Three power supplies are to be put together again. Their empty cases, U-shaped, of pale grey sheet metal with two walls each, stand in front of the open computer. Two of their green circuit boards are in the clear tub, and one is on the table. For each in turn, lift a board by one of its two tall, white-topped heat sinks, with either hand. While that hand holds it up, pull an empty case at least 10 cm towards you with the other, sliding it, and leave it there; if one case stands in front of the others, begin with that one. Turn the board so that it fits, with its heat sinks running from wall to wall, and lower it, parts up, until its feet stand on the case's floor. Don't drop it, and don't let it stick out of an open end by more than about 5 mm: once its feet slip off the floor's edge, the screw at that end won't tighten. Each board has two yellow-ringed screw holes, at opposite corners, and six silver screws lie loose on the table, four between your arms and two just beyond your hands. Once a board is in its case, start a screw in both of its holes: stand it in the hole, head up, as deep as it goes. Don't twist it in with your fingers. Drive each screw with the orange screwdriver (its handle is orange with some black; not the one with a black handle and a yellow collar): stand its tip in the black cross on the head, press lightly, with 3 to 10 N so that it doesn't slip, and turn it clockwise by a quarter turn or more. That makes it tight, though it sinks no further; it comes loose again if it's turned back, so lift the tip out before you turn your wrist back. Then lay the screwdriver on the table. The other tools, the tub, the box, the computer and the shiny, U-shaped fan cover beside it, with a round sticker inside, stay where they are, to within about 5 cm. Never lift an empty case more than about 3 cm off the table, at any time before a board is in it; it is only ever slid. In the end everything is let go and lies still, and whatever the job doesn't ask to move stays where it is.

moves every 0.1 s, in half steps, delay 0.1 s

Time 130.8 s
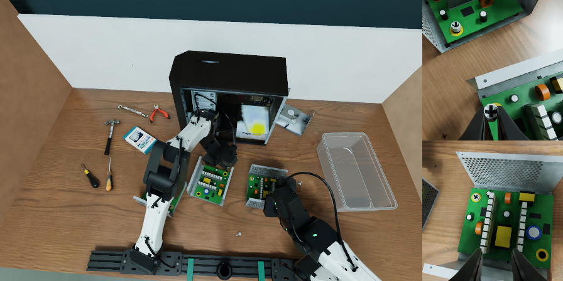C560 R557690307502576565598510485023 L514700333551577461441499420010

R640528558498582492500 L498502496
R630534560500576492500 L498502496
R615542553498564492500
R603546546496556492500
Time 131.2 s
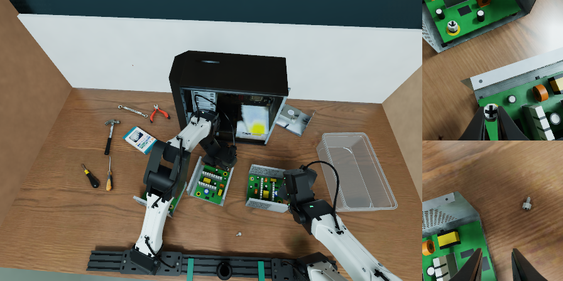C560 R578699316530579554584505445023 L514700333551576461441498420010

R576540538498540492500
R554536533500528492500
R535528520500518494500
R525522513500512494500
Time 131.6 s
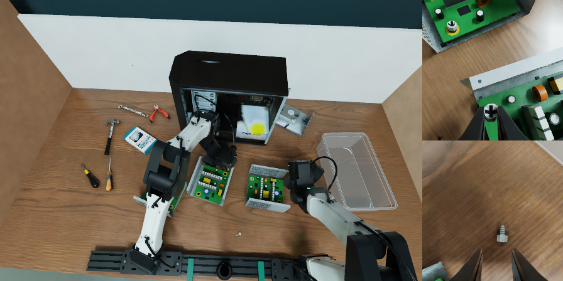C560 R587708322540580545574502432023 L514700333551576461441498420010

R520508507502510494500
R516498503504506496500
R514492503504506496500
R514492501504506496500
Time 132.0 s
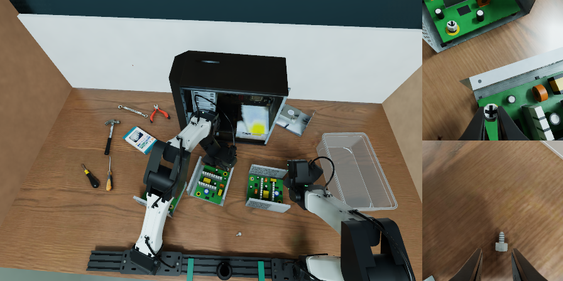C560 R588710323541580544572501431023 L514700333551576461441498420010

R512492501502504496500
R512492501502504496500
R510492501502504496500
R508492502
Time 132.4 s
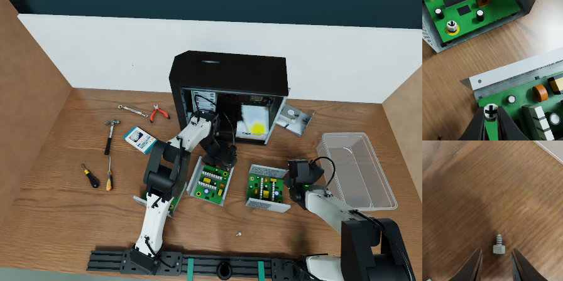C560 R589709322542579544571501430023 L514700333551576461441498420010

R504494502
R502496502
hold
hold
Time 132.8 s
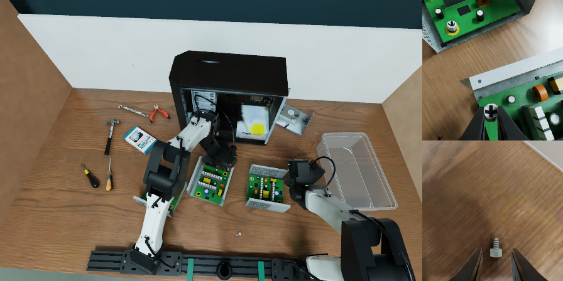C560 R590709323543579544571500429023 L514700333551576461441498420010

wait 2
R500512502500498500510
R500524504500498502510
R500536502498498502505
R497550490492498502500
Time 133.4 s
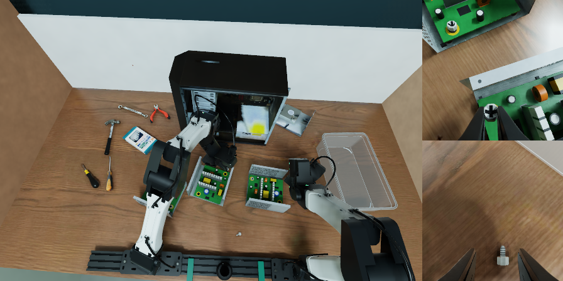C560 R590709326543577547570504429032 L514700333551576461441498420010

R495550482490498503500
R497548476490498501500
R498540474490498501500
R500534472490498499500
